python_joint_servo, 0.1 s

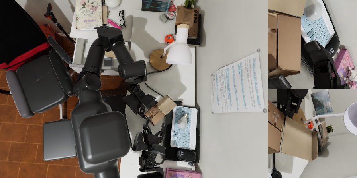R joints -75 -82 108 -159 -76 -2 -23, 284 -24 135, 54 81 -24, 79 -59 -19, 80. L joints 133 116 135 -153 105 53 29, 278 22 92, 36 -71 -60, -90 -44 0, 87. Camera 173 37 916, 5 18 -98, 96 -26 0
right.servo_j([-1.317, -1.433, 1.891, -2.774, -1.322, -0.036, -0.407])
right.gripper.move(0.080)
left.servo_j([2.329, 2.028, 2.360, -2.665, 1.829, 0.929, 0.501])
left.gripper.move(0.087)

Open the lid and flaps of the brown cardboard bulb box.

right.servo_j([-1.308, -1.429, 1.899, -2.764, -1.308, -0.043, -0.403])
left.gripper.move(0.072)
